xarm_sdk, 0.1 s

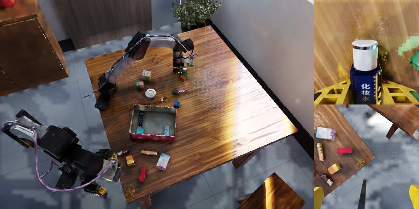R 273 -277 311, 46 0 -89, -1 -100 -1, 93. L 395 542 13, 13 3 -99, 24 -97 1, 26. Camera 495 -430 1084, -14 53 -84, 97 24 -1
right.set_servo_cartesian([273.5, -277.3, 310.5, -179.3, -27.2, -1.0])
right.set_gripper_position(850)
left.set_servo_cartesian([395.2, 541.7, 12.8, 179.6, -7.7, 14.1])
left.set_gripper_position(235)

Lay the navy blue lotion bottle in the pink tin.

right.set_servo_cartesian([273.3, -277.2, 310.7, -179.3, -27.2, -1.0])
left.set_servo_cartesian([387.7, 530.4, 73.5, 178.1, -5.7, 13.7])
left.set_gripper_position(191)
